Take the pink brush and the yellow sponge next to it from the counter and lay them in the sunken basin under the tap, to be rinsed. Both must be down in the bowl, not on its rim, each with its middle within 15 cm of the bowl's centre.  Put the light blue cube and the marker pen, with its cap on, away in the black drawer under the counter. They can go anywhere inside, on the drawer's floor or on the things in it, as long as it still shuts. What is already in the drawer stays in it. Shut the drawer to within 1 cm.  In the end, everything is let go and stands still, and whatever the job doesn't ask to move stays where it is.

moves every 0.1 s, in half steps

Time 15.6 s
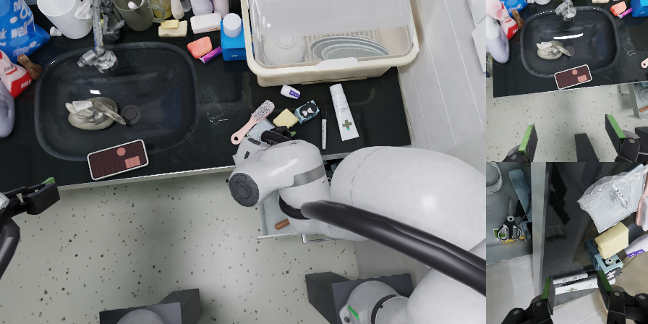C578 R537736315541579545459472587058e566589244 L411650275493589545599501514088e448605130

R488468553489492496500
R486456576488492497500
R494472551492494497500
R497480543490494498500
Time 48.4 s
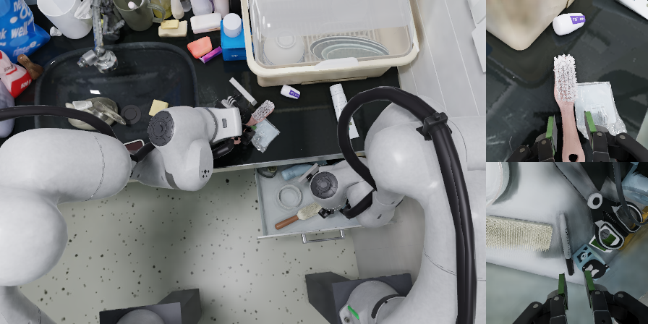C578 R581804280534594495566480572026e577633284 L505742331549582528571481432040e422613256

L502510505
L503508503502500499460
L503506503502500499460
L501504502500500500463
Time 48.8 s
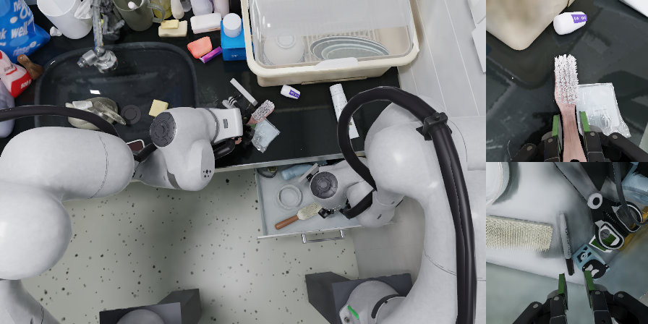C578 R581804280534594495566480572026e577633284 L505744331549582529571481432024e422615257

L501500502500500500472
L500496500500500500481
L497494497500500500484
L488480492500500500484
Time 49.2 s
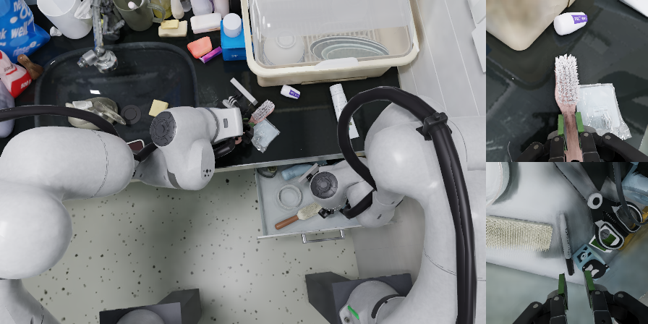C578 R581804280534594495566480572026e577633284 L505743331550582529571481432016e422614256

L479466487500500500484
L470454482
L469450479
L483468486
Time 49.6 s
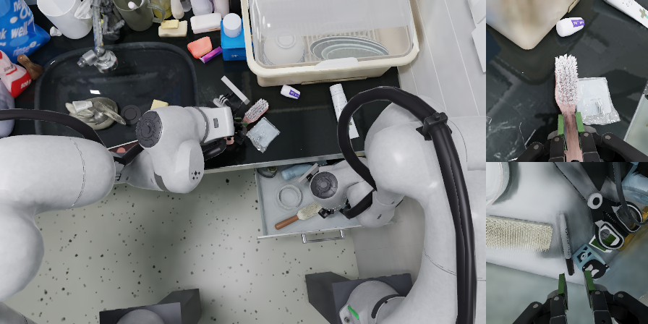C578 R581804280534594495566480572026e577633284 L500735329549582529571481432016e417608251

L494488492
L504502498
hold
hold
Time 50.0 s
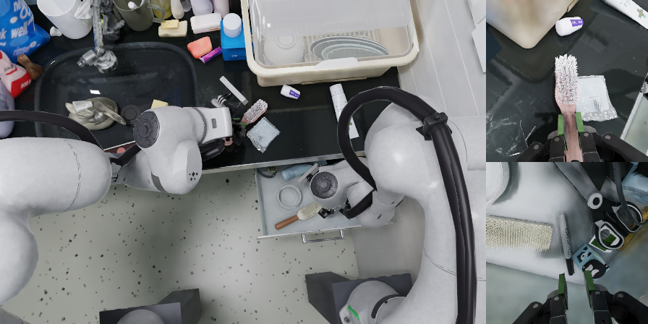C578 R581804280534594495566480572026e577633284 L500734328549582529571481432016e417607250

hold
hold
hold
R494482492499494492474 L469500498499490503490
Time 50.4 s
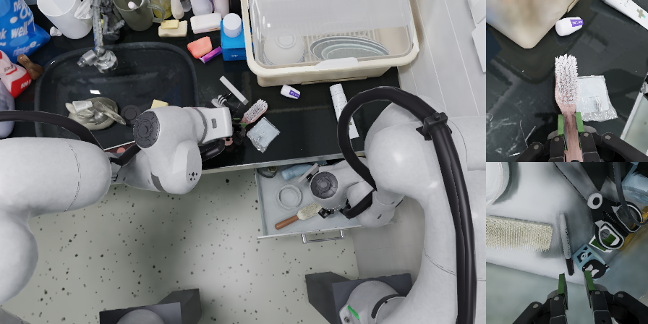C578 R582804280535594495565480573024e576632284 L499734328549582529572481433016e417607249

R491466484497488484474 L440498498496480506490
R483452477497488477477 L420498498497476508490
R483450477498490477487 L428496501496476506490
R488454477497490479500 L432500504495474504490
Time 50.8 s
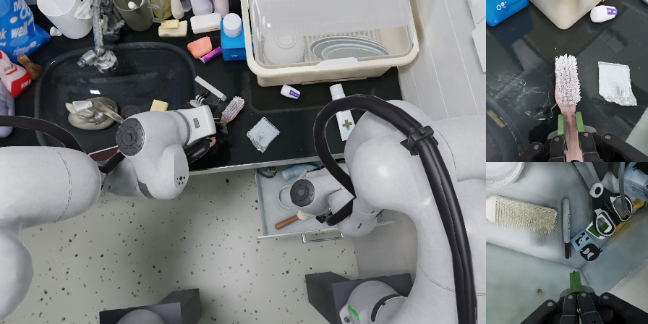C578 R579795276549587497555472579000e567626279 L484734329540585535583482448016e417602245

R485454476499488478500 L429500507495476504490
R482450475502488479500 L430498509496476506490
R479450472504488479500 L429498512496474506490
R488468483503494488500 L459500507497486503490
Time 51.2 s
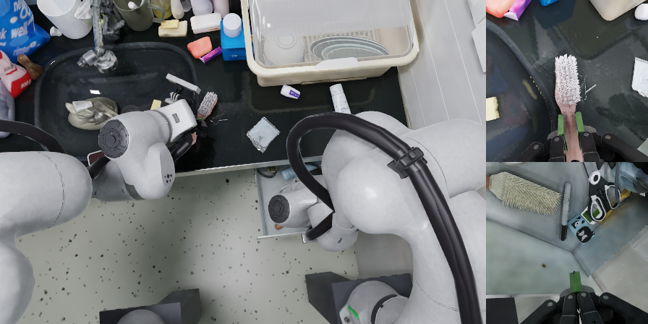C578 R575786271561579502544464583000e559620274 L470734331531587538592484463016e419599241

R483470481506496489500 L464500512499486503490
R475464474510494489500 L447502519496480502490
R462450462515488485500 L426502526496474506490
R472464475510492489500 L461498515497486503490
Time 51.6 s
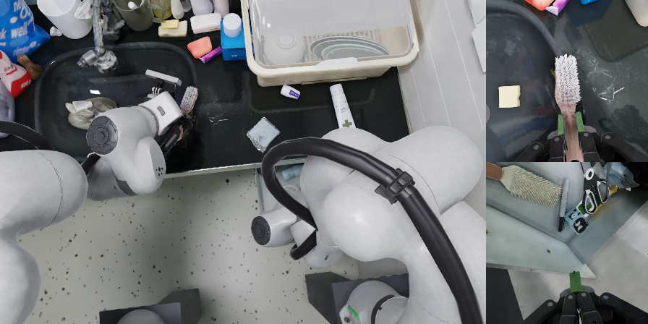C578 R569779265567573512535455582000e552616268 L459735335524588541596485477016e421598241

R482472473506494493500 L469500518497486503490
R485470465505494496500 L451504528496478502490
R473454449508490494500 L432504539495474504490
R478466466507492495500 L467500523496486502490
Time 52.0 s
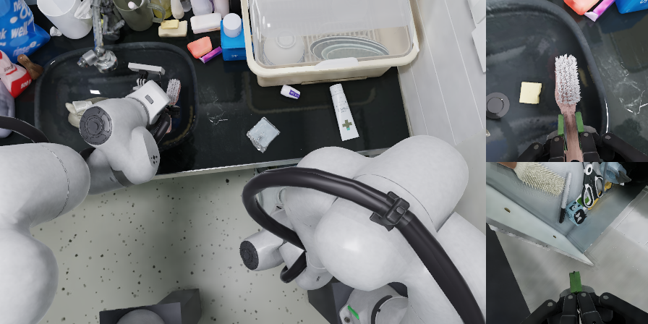C578 R564773257569570519529450582000e546613262 L449735340517589542599486491016e425598242

R490490472511488495500 L467508519499482503490
R498510466516482493500 L449518523499470503490
R494508467515484494500 L460516522500476504490
R488520479520484496500 L473522518499476503490
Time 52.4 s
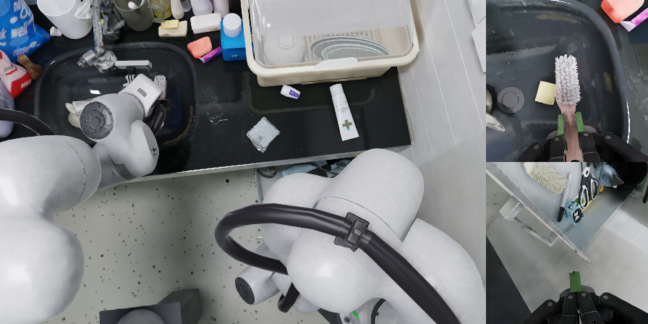C578 R562774251569565533518441579000e535618256 L441738344508590543599487508016e431600246

R496534495523482497500 L461526515499466503490
R507554486528476494500 L451538513501462506490
R500556485531476495500 L466538513502462504490
R494552496530478498500 L467540506502462504490
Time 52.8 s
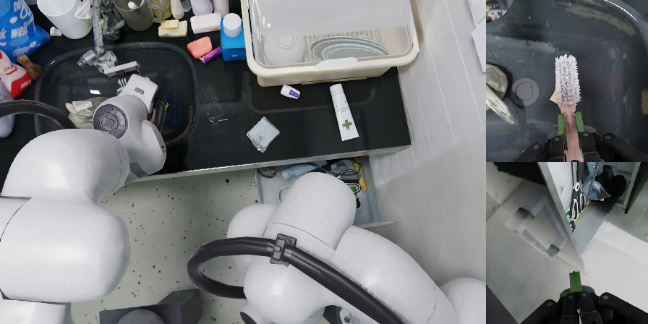C578 R563783248564553555503426568000e521635249 L432746346494590543593489535016e442606251

R498554496528478499500 L462540504500462504490
R501554497527480501500e443594435 L470540502501462506490
R498550495525480502500e451588430 L478542499500462504490
R492534508518486501500 L479542496500464504490
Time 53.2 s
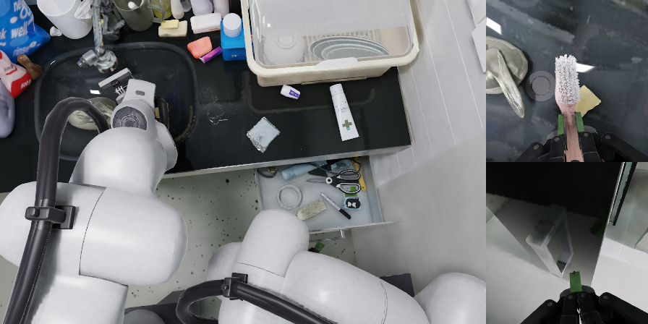C578 R563794247555542573494415553000e510652238 L426755345480590539580492560016e457615255

R494522516512492501500 L475540498500466504490
R496514530 L486538504502480504490
R497508532 L495538509
R497504523 L490548513
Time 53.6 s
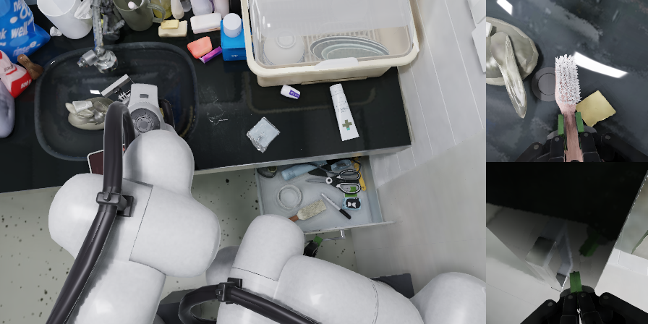C578 R563796253553539575493413549000e509657236 L423763345473589537572493569016e466624258

R495502519 L487556515
R494500516 L497548512
R495502518 L501532508
R496502521 L501512506
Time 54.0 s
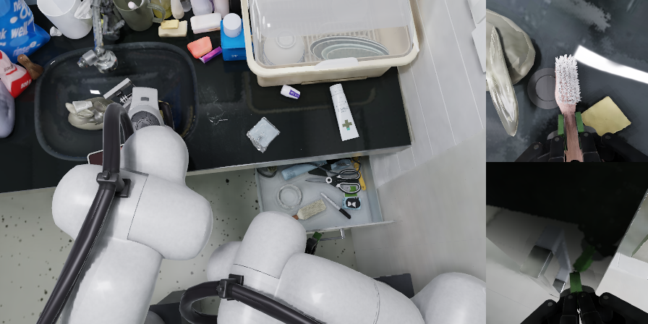C578 R562796256553539575493413550000e510656237 L422772347473589537572493569016e462631262

R495502528 L501508506
R494500536 L499506503499500498518
R493502538 L503504501499500498518
R493502543 L503498501500500500518
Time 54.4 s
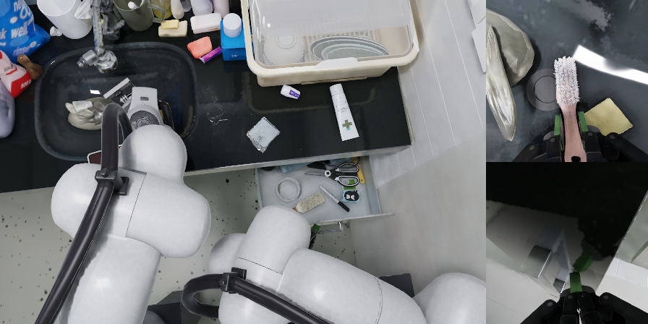C578 R562797263553539575493413550000e511655240 L422773347474589537572493569028e462632262

R492502547 L503496501500500500510
R490502552 L505482496
R492502556 L503468492
R490502557 L508448488
